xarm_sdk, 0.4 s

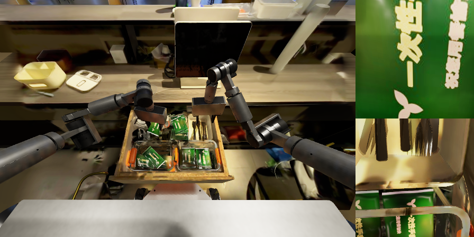R 527 -150 24, 1 -9 -100, 0 -100 9, 72. L 510 128 -16, -1 1 -100, -22 -98 -1, 62. Base. Head 0 57. Camera 174 -1 585, 54 0 -84, 0 -100 0
right.set_servo_cartesian([526.9, -150.4, 23.6, 174.9, -0.3, -0.2])
right.set_gripper_position(850)
left.set_servo_cartesian([510.1, 127.7, -16.4, -179.3, 0.7, -12.5])
left.set_gripper_position(736)
base.move(0.0, 0.0, 0.0)
head.move(0.0, 57.2)

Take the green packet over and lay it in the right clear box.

right.set_servo_cartesian([526.9, -150.6, 23.7, 175.0, -0.3, -0.2])
left.set_servo_cartesian([513.5, 125.4, 15.7, -179.8, -0.3, -13.3])
left.set_gripper_position(684)
